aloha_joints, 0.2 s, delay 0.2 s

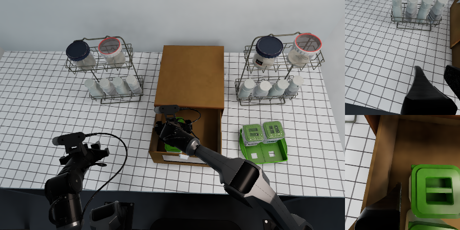R joints 58 130 -115 -27 60 62, 363 108 89, 50 6 -86, 11 -99 -1, 88. L joints 20 41 -45 -8 55 10, 199 359 254, 68 19 -71, 27 -96 -1, 35. Camera 1 7 915, 44 12 -89, 10 -99 -9
[0.348, 0.709, -0.783, -0.142, 0.965, 0.167, 0.35, 1.018, 2.274, -2.014, -0.475, 1.039, 1.081, 0.88]

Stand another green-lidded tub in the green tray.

[0.348, 0.709, -0.783, -0.142, 0.965, 0.167, 0.35, 1.010, 2.277, -2.016, -0.460, 1.043, 1.071, 0.33]
